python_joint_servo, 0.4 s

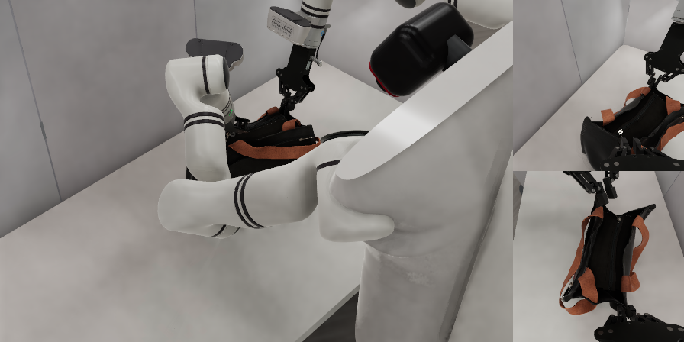R joints 79 90 -70 0 -137 -84 84, 464 -188 181, 2 31 -95, 100 -6 0, 12. L joints -53 -108 93 82 -48 -81 14, 452 0 225, 35 -48 -80, -83 -56 -3, 12. Camera -309 700 1072, 51 -52 -68, -71 -70 0
right.servo_j([1.385, 1.579, -1.213, -0.006, -2.391, -1.469, 1.466])
right.gripper.move(0.012)
left.servo_j([-0.923, -1.882, 1.632, 1.439, -0.830, -1.406, 0.245])
left.gripper.move(0.012)

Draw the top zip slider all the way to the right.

right.gripper.move(0.000)
left.servo_j([-0.963, -1.873, 1.611, 1.376, -0.849, -1.421, 0.231])
left.gripper.move(0.013)
